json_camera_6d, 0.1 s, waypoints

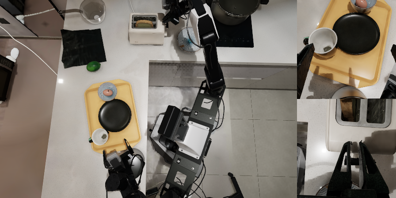R 92 -438 906, -64 13 76, 1 -98 18, 10. L -152 214 738, -44 -65 62, 86 -50 9, 101. Camera 1011, 0 -18 -98
{"right": {"position": [0.092, -0.438, 0.906], "rotation": [-0.767, -0.124, -0.630, 0.011, -0.984, 0.180], "gripper": 0.010}, "left": {"position": [-0.152, 0.214, 0.738], "rotation": [-0.249, -0.579, -0.776, 0.864, -0.495, 0.093], "gripper": 0.101}}

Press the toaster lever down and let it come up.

{"right": {"position": [0.104, -0.444, 0.923], "rotation": [-0.813, -0.118, -0.570, 0.019, -0.984, 0.177], "gripper": 0.009}, "left": {"position": [-0.152, 0.214, 0.737], "rotation": [-0.252, -0.581, -0.774, 0.865, -0.494, 0.090], "gripper": 0.101}}
